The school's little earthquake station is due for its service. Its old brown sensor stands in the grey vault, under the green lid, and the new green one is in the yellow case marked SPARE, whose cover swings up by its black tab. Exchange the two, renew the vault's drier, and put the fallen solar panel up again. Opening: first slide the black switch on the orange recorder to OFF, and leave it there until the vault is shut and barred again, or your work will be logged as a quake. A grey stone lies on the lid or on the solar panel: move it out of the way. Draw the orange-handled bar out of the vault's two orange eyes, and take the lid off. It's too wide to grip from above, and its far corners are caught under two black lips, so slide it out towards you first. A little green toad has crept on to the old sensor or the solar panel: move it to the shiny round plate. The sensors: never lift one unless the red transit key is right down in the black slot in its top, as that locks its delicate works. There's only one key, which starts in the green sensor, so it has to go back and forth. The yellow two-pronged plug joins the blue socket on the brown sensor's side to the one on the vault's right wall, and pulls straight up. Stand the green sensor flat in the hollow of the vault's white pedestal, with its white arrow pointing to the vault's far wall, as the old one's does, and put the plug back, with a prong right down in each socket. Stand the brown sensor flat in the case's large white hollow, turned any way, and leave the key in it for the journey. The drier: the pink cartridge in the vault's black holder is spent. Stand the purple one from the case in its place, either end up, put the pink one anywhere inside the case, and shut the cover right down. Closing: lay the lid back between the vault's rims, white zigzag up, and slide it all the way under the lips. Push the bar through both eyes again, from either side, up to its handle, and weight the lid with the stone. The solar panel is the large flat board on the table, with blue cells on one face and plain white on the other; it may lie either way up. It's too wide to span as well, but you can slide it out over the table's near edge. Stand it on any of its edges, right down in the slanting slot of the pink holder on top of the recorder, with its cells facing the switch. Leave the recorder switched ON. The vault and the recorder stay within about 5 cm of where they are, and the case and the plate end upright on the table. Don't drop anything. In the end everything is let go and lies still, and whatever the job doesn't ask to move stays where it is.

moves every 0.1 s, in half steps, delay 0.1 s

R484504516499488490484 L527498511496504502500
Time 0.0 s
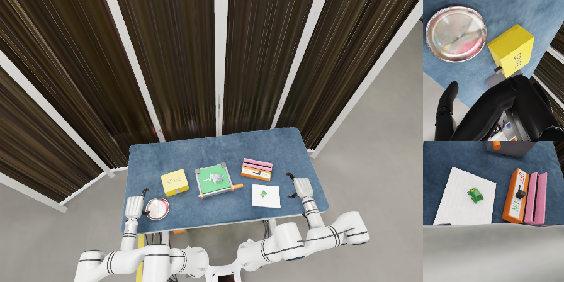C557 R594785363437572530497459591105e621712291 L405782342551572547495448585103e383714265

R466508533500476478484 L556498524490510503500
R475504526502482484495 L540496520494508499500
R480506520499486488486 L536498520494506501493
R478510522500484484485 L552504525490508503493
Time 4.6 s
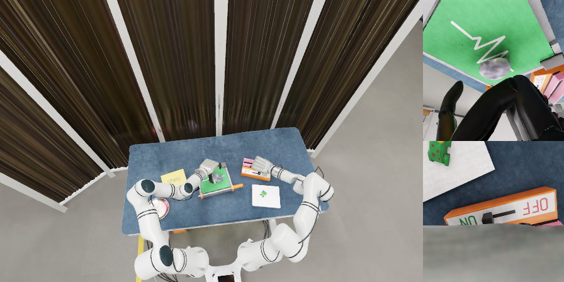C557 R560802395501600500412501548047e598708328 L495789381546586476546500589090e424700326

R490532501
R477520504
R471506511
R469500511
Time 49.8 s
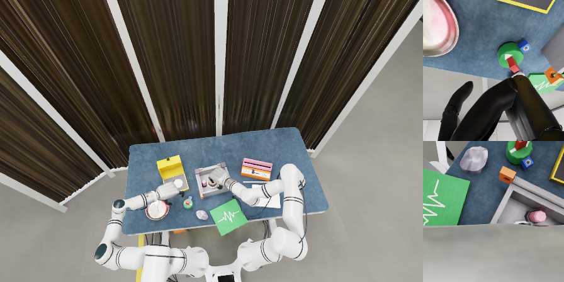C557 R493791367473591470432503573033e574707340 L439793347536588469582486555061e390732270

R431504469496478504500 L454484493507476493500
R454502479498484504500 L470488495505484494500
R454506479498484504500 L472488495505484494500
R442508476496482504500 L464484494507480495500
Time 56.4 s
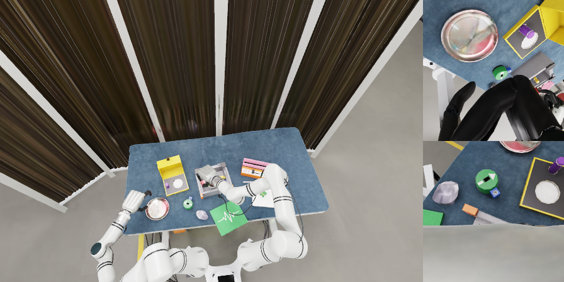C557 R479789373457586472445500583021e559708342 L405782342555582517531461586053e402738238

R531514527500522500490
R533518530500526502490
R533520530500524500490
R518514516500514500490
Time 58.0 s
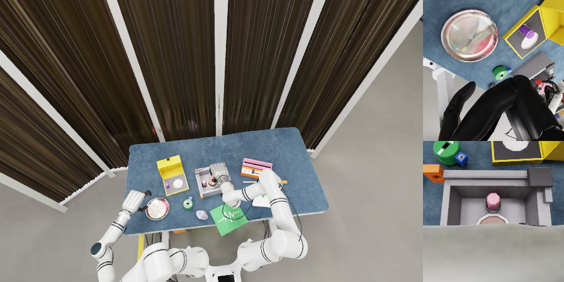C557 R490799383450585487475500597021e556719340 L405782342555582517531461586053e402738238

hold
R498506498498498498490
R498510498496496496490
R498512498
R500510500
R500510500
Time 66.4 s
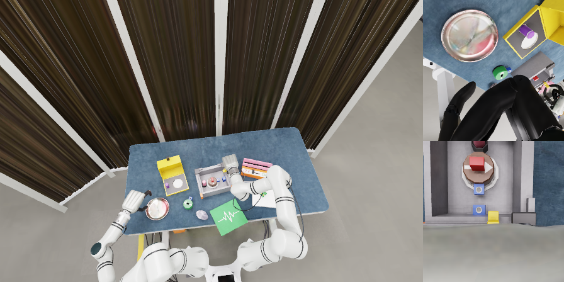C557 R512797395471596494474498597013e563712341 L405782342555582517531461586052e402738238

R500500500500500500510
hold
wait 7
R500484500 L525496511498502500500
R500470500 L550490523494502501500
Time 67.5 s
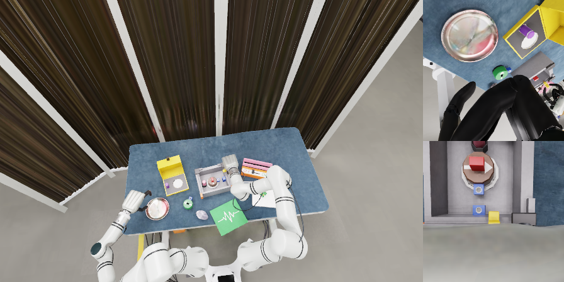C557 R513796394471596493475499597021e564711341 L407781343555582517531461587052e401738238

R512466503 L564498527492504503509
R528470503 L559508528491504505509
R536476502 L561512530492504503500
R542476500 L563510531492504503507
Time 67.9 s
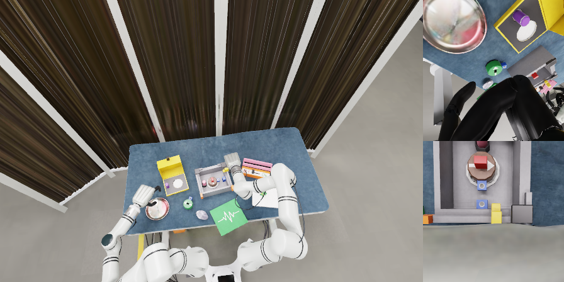C557 R517790395471596494475498597021e569705341 L420781349555583510534467588053e399737240

R551478497 L563512531492504503507
R558478500 L563512531491506505505
R558478500 L563514531491506505508
R559478498 L563514531493506505508
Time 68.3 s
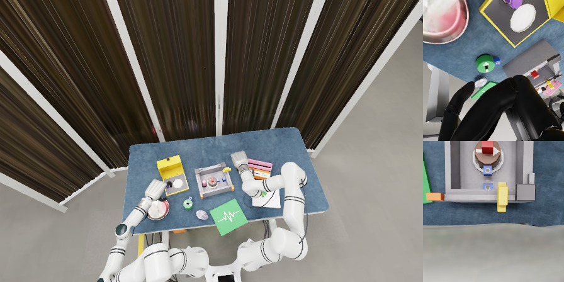C557 R529785394471596494474498597021e579700338 L435784356553585502538474589060e394734250

R559480498 L563514531494506503506
R536488500 L563512531492504503506
R514496501 L563514531491504505506
L563514531493506505500
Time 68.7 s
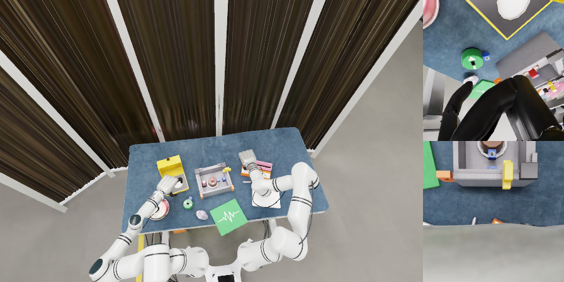C557 R535783394471596494475498597021e584696336 L446787362551586497540479589064e389729263

L565514531492506503500
L565514531492506503500
L563516533492504503500
L565516531492504503500
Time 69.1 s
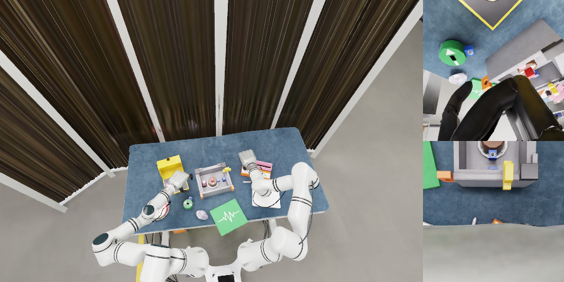C557 R535784394471596494474498597021e584696336 L461790369549586489544486589064e390724286

L565518531492504503500
L565518531492506501500
L567518529492506501500
L568518527492504501500
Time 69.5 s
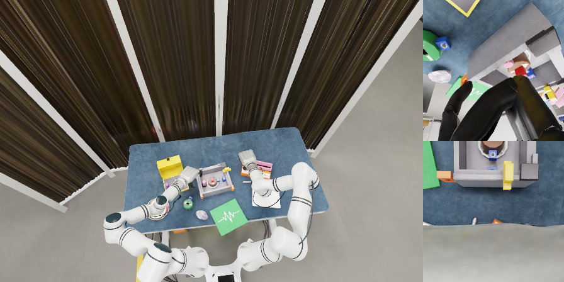C557 R535784394471596494474498597021e584696336 L472794375547587483547491588064e397721301

L564518525492504501500
L543514514494504501500e539488546
L533514509
L529516511498504504500
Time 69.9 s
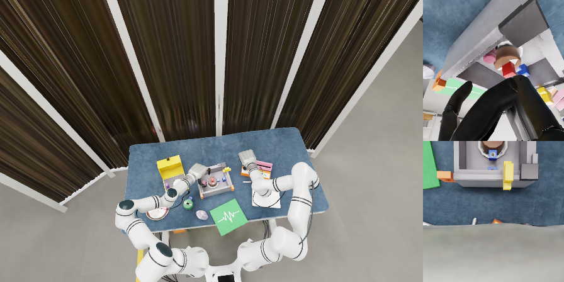C557 R535784394471596494474498597021e584696336 L482797380546586479549496587064e406719312

L529516509496504502500
L527512507
L522512504496502500500
L518510502
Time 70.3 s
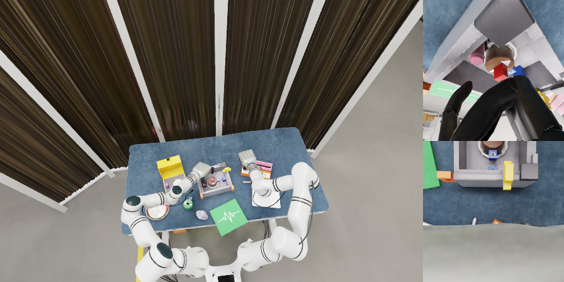C557 R535784394471596494474498597021e584696336 L486799381545586477550498587064e410720315

L516510504496500500500
L516510502
L516508502498502500500
L514508501
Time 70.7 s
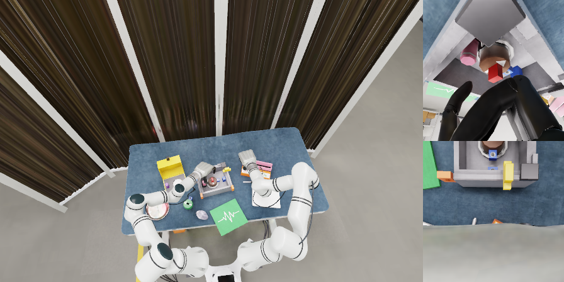C557 R535784394471596494474498597021e584696336 L488800383545586475550499587064e413720317

L510506499
L506504497e507494507
L504502498e505492507
hold
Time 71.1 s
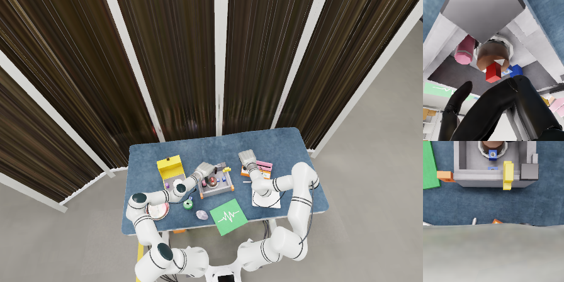C557 R535784394471596494474498597021e584696336 L490801382545585474550499586064e414720318

hold
hold
hold
hold
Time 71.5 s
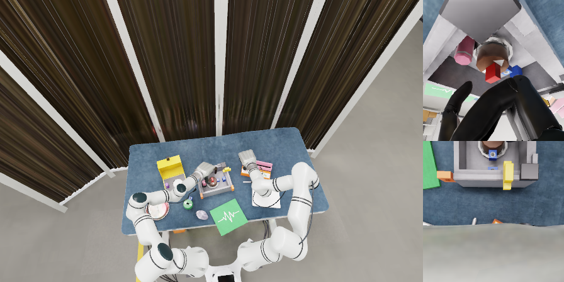C557 R535784394471596494474498597021e584696336 L490801383545586475550499586064e415720318

L500516498
L500530498498500502500
L505530494
L505524494
L505520494
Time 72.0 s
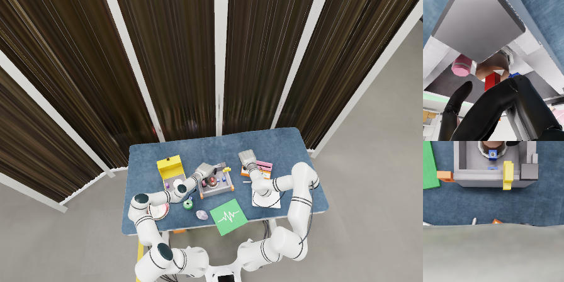C557 R535784394471596494474498597021e584696336 L489806383544586474550500586064e416723318

L502518496500502498500
L504516496
L502516496
L504516496
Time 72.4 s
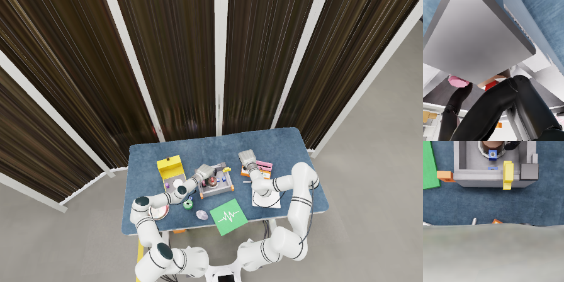C557 R535784394471596494474498597021e584696336 L489810383544586474551500586064e416727316

L502516496
L504510496
L503508494498502500475
L503508494498502500475
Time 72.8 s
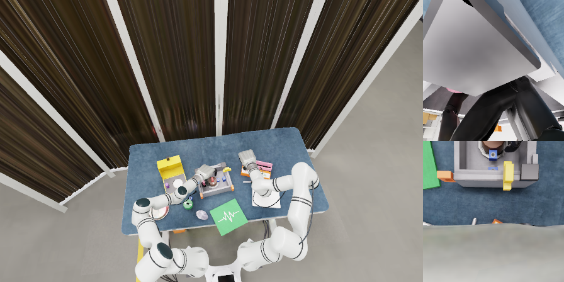C557 R535784394471596494474498597021e584696336 L489811383544586475551499586056e416729315

L501506492498500500490
L501506492498500500492
L501506492498500500492
L501506492498502500492
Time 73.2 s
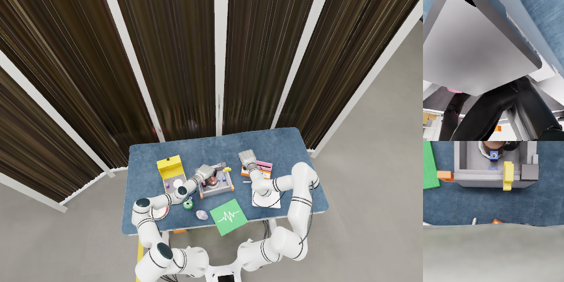C557 R535784394471596494474498597021e584696336 L489811383544586475551499586055e416729315

L501506492
L503506492
L503506492
L501506492
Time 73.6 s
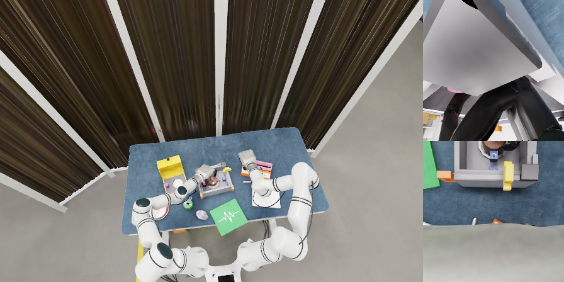C557 R535784394471596494474498597021e584696336 L489811383544586475551499586055e416728316

L501506492
L503506494
L503506494
L503506494
L503506494
L503506494
L503506494
L503506494
L503506494
L503490494
L503474494
L500448500500492500490
L497430506502482500490
L483410512502472500490
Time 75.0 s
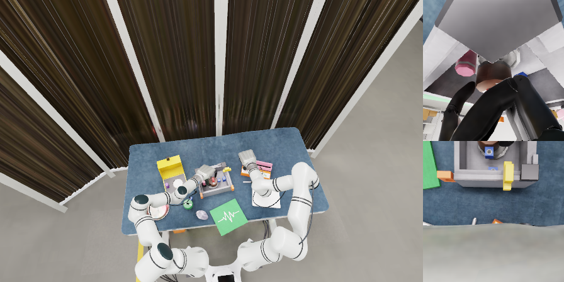C557 R535784394471596494474498597021e584696336 L489801381546585476545501589055e415717319

L475398511502466500490
L457394512504464502490
L445398508504464500490
L427410510504462500490
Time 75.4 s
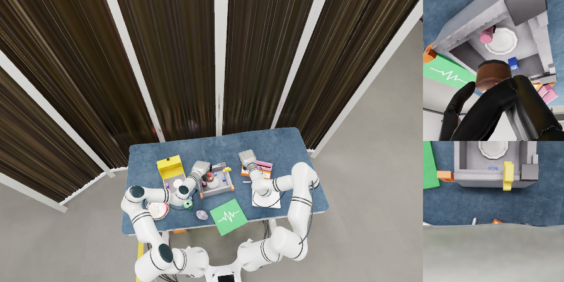C557 R535784394471596494474498597021e584696336 L482784380550586486524501597055e414703321

L415424509504462500490e482430484
L417452507504468500490
L423472506504474502490
L426484500502474500490
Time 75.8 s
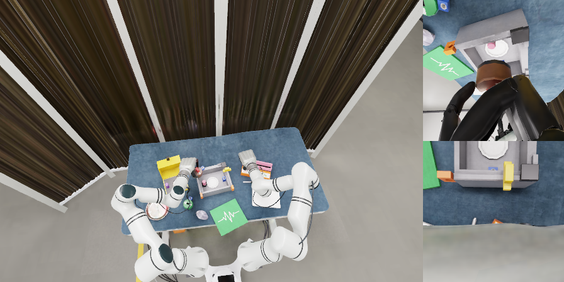C557 R535784394471596494474498597021e584696336 L463775380551586500499501600055e409693317

L455486503502484500490
L459500506502486500490
L447510505502480498490
L431518503502476500490
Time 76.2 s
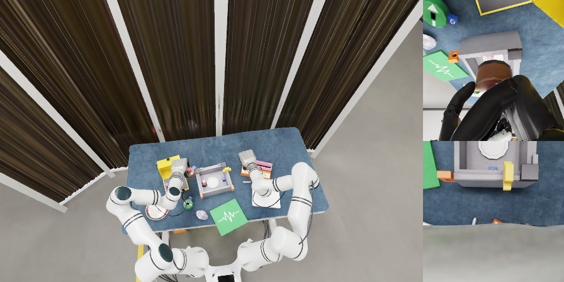C557 R535784394471596494474498597021e584696336 L454776381551586506487501599055e407693315

L462508502502486500490
L468518503504486500490
L461536504504480500490
L448548501502476502490
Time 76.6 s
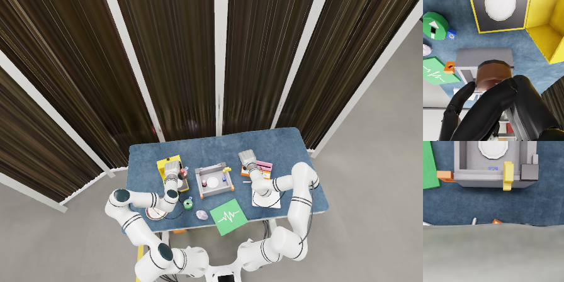C557 R535784394471596494474498597022e584696336 L445782380549586513475500597055e405698315

L472524503502486500490
L481530504502486500490
L479548506502480500490
L476558500500478500490
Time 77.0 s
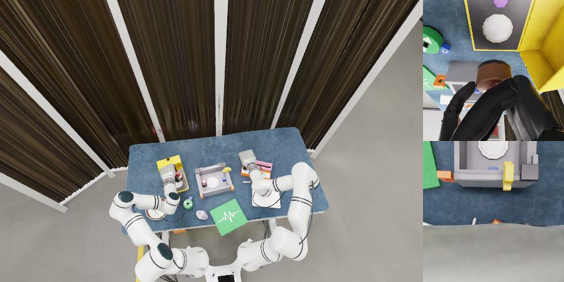C557 R535784394471596494474498597022e584696336 L438792380547586520460500592055e407708316

L486534503502486500490
L494528503504488500490
L497528506504488500490
L500530502500490500490
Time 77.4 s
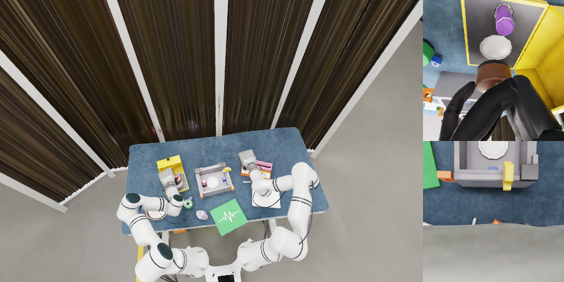C557 R535784394471596494474498597022e584696336 L436799380545586524453500588055e410715317

L499520506502490500490
L499514506502492500490
L502510504502494500490
L500508504
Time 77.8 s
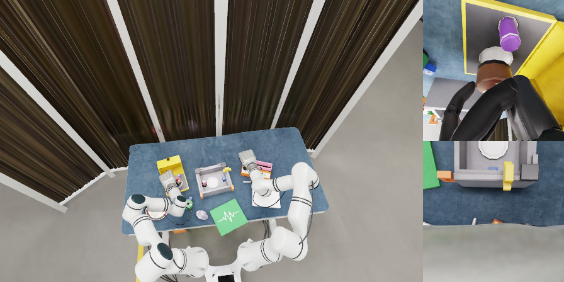C557 R535784394471596494474498597022e584696336 L436804380543586526448500585055e413720317

L502508504502496498490
L501508506502494498490
L499510506502494500490
L501502506
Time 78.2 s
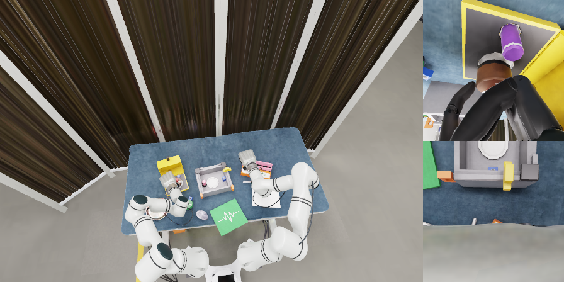C557 R535784394471596494474498597022e584696336 L435807380542586528445500584055e414723317

L503494506
L501492506
L501494506
L501494506
L501494506
L502494504
L502496504
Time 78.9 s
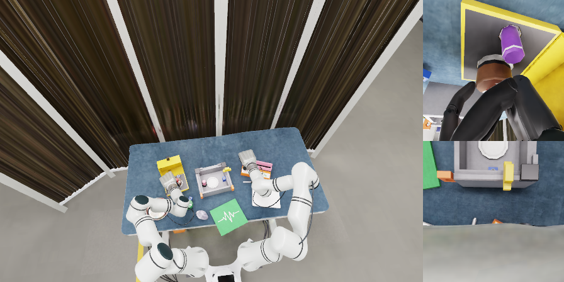C557 R535784394471596494474498597022e584696336 L435807380542586528445499583055e415723317

L502496502
hold
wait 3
L498504502502502502490
L498510504504506502490
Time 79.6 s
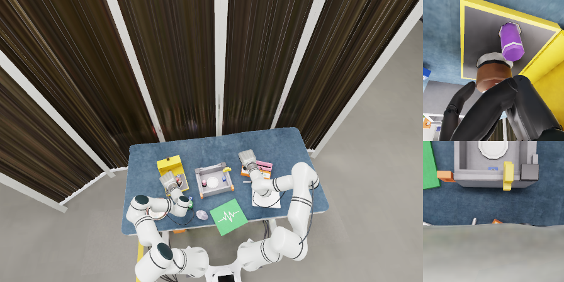C557 R535784394471596494474498597022e584696336 L436806381542586530446497584055e415724317

L498516498
L499516494
L498514496
L498516498
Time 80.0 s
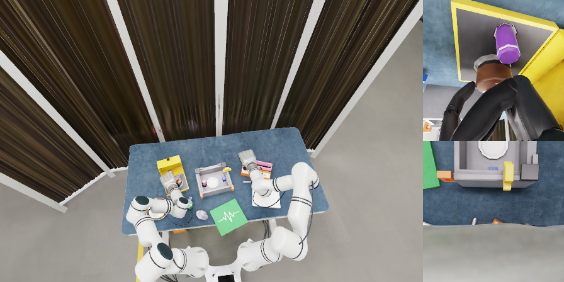C557 R535784394471596494474498597022e584696336 L435808381542586529447497585055e415725317

L498514496
L500512496
L500510496
L500508496
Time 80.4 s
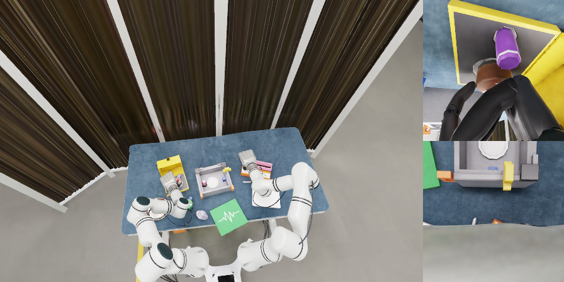C557 R535784394471596494474498597022e584696336 L435810381542586529447497585055e415726317

L498506496
L498506496
L498506496
L498506496
L498504496
L498502498
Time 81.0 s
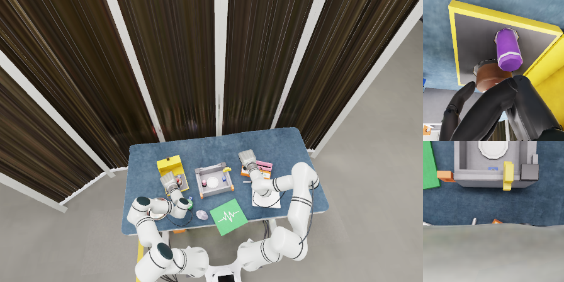C557 R535784394471596494474498597022e584696336 L435810381542586529447497585055e415726316

hold
hold
L500502498500500500520
L500502498500500500520
L500500500500500500510
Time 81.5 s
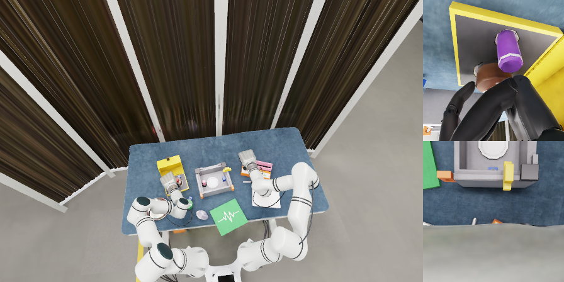C557 R535784394471596494474498597022e584696336 L435811381542586529447497585063e415726316

L500498502500500500505
hold
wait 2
L502478502
L502460502
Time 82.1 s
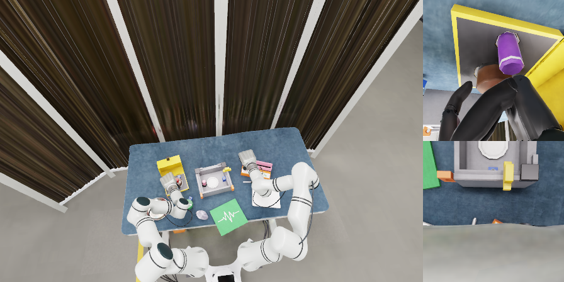C557 R535784394471596494474498597022e584696336 L436809380542586528447498585064e414725316

L498456502500508500500
L498462502500516500500
L496476502500526500487
L494490499500534500487
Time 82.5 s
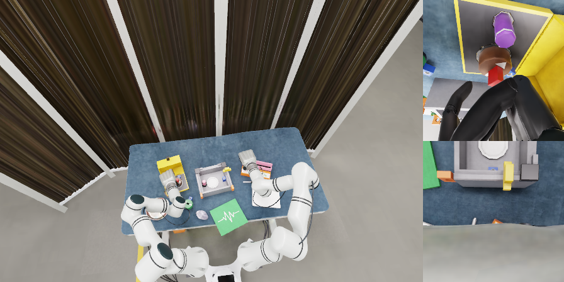C557 R535784394471596494474498597022e584696336 L436801381546586522461498592060e408716315

L494496497498538502483
L496494498498538500489
L498494498498538500486
L496496498498536502489
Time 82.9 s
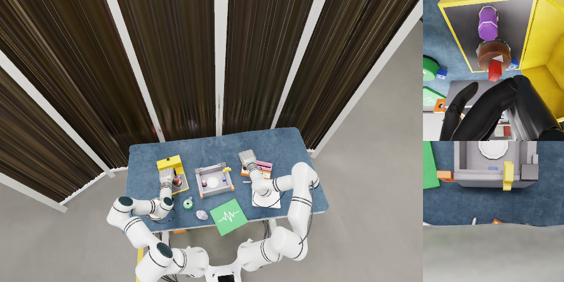C557 R535784394471596494474498597022e584696336 L436800381551586508487499599035e400710309

L498496498498536500500
L498496498498538500500
L496502498498538502500
L498506498498538502500
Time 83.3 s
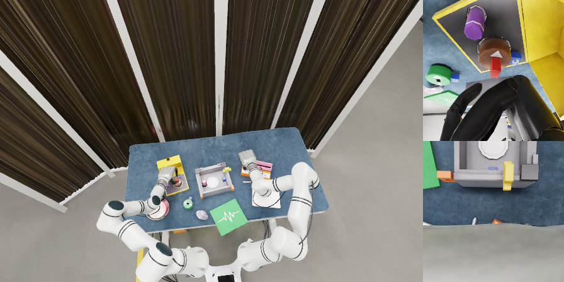C557 R535784394471596494474498597022e584696336 L437799381551586495511499599033e395707304

L496506496498522500500
L496506496500506502500
L502504496
L502504498
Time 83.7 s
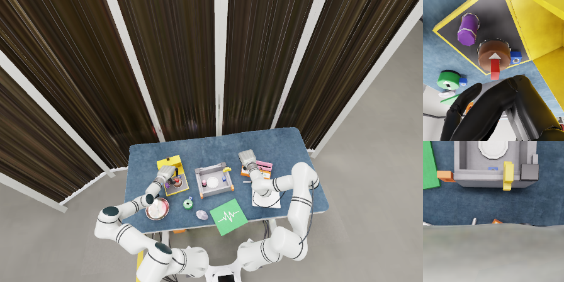C557 R535784394471596494474498597022e584696336 L436800381550586490520500598033e393709300

L502504498
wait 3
L500510500500502500500
L500518502500504500500
L498520502
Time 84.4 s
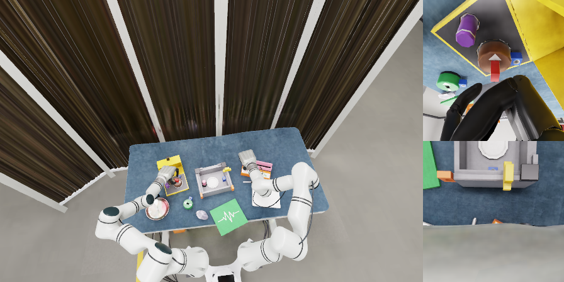C557 R535784394471596494474498597022e584696336 L436802381550586489522500598033e393712300

L498516502500502498500
L498514502
L498514500500502500500
L500514500500504500500
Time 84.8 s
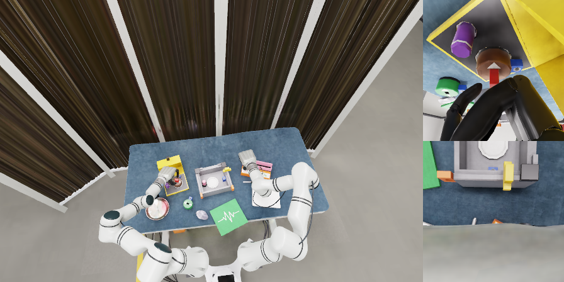C557 R535784394471596494474498597022e584696336 L436805381550586488523500597033e393717298

L500512500
L498508500500500500470
L498502500500500500470
L498498502500500500493
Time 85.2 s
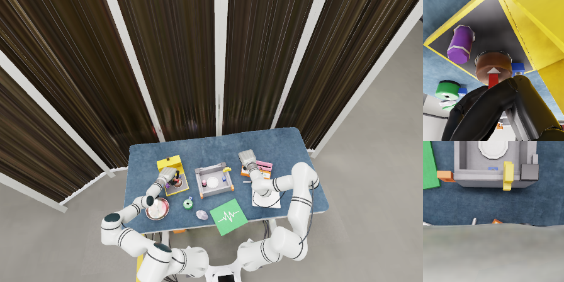C557 R535784394471596494474498597022e584696336 L436807381550586487525500597011e393720297

L498498500500500500493
L498498502500498500493
hold
hold
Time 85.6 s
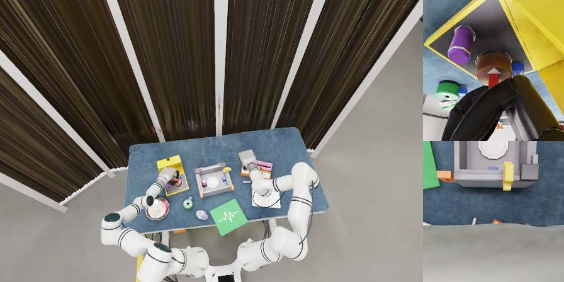C557 R535784394471596494474498597022e584696336 L436807382550586488524500597011e393719297

hold
hold
L500486500
L500472500
L498466502
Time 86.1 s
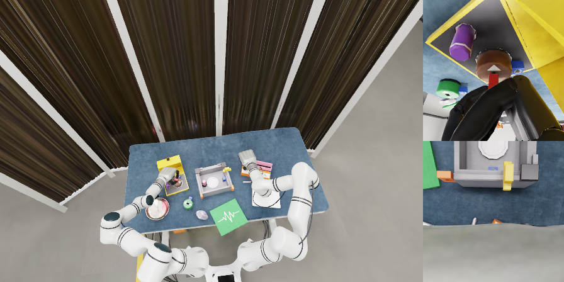C557 R535784394471596494474498597022e584696336 L436804381550586487524500597011e392716298

L498466502
L498466500
L498466500
L508478481500502500493
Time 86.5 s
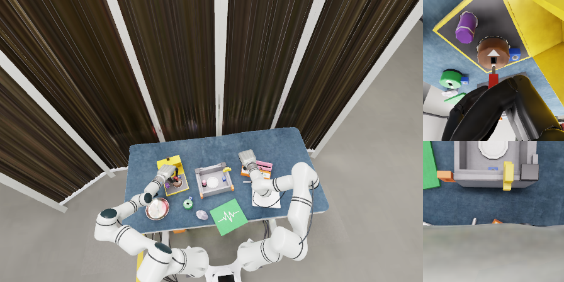C557 R535784394471596494474498597022e584696336 L436797381550586488524500597011e391709298

L520490462
L528504445498504500493
L528508441
L526510444498502500493
